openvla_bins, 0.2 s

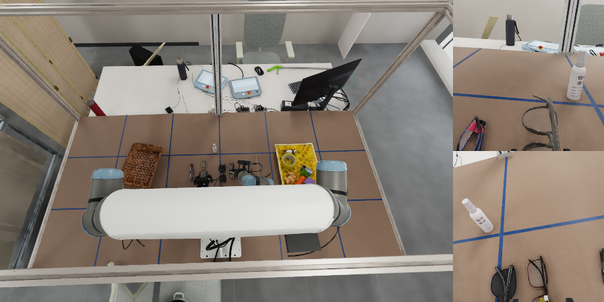R 70 132 1544, -18 -14 97, 97 11 20, 51. L -169 165 1627, -7 -62 78, 100 -10 1, 49. Camera 1585, 1 -45 -89

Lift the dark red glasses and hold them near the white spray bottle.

124 151 141 140 137 112 149 128 131 136 128 128 128 26
